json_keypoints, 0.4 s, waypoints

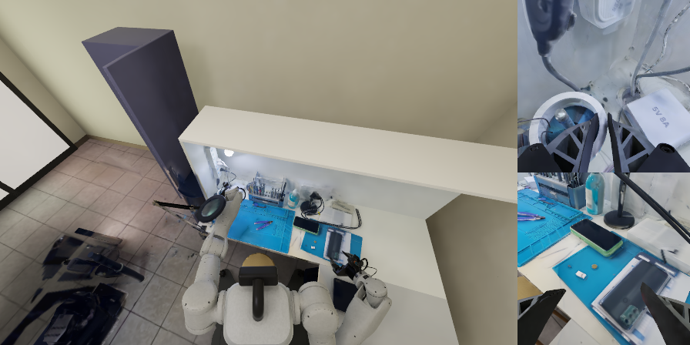R 254 -412 150, 76 27 -58, 35 -94 2, 82. L 709 247 116, 62 37 -69, 52 -85 0, 14. Camera -72 -26 1251, 64 3 -77, 0 -100 -3
{"right": {"points": [162.3, -444.3, 220.5, 236.5, -363.9, 149.5, 271.7, -459.8, 151.2]}, "left": {"points": [634.6, 202.4, 199.2, 717.3, 232.9, 116.0, 699.7, 261.7, 115.9]}}

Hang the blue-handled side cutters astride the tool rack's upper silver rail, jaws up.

{"left": {"points": [633.1, 201.6, 205.7, 718.9, 227.1, 122.6, 695.3, 265.9, 122.5]}}
